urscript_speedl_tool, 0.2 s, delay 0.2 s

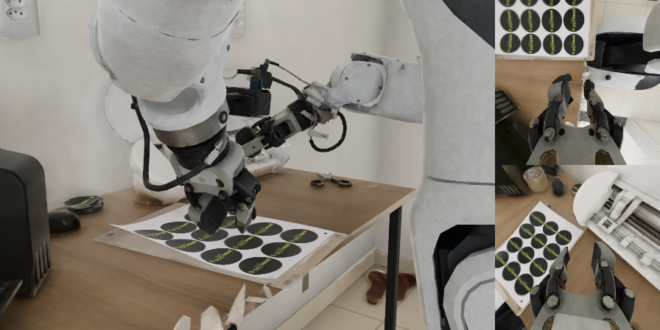R -10 198 955, -87 49 -9, -11 0 99, 42. L -17 202 574, 24 83 51, 88 4 -48, 21. Camera 310, 0 23 97, 100 0 0

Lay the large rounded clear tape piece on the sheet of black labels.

speedl(in_tool([-0.019, 0.042, -0.058, -0.08, 0.02, 0.05]), a=5) # right
rq_move(132) # right
speedl(in_tool([-0.080, 0.001, -0.025, -0.08, -0.17, 0.10]), a=5) # left
rq_move(196) # left
